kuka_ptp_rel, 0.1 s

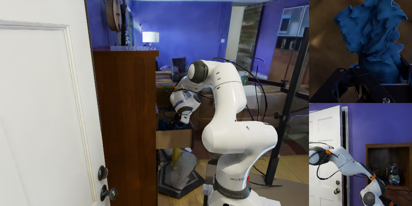R joints -69 44 11 -103 73 164 73, 610 377 -587, 22 55 -81, 92 -40 -2, 54. Camera -618 113 102, 88 29 -37, 31 -95 0

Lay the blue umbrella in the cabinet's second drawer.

PTP_REL {A1 0.18, A2 0.75, A3 -0.24, A4 0.92, A5 -1.13, A6 -0.86, A7 0.16}
GRIP(14.5)
